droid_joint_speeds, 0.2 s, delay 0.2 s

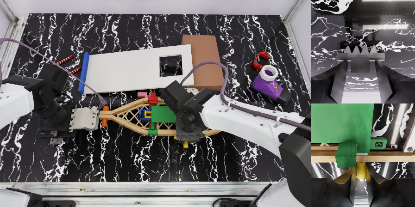R joints 41 98 57 -42 8 38, 216 -118 20, 19 -4 -98, 3 -100 4, 15. L joints -12 89 52 -54 3 78, 242 283 44, 0 -6 -100, -100 0 0, 47. Camera -10 -11 724, 45 -1 -89, 0 -100 1

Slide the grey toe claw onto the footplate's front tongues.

[0.00, 0.00, 0.00, 0.00, 0.00, 0.00, 0.90, 0.00, 0.00, 0.00, -0.01, 0.00, 0.00, 0.79]
